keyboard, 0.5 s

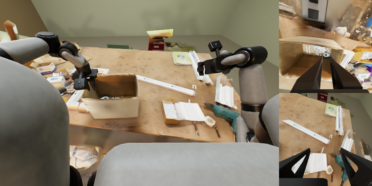R 366 315 492, 12 65 75, 98 -21 2, 89. L -245 368 390, 1 100 -8, -98 0 -17, 21. Base. Camera 659, 0 72 70, 100 0 0

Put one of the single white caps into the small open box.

B 25 -3 0.0
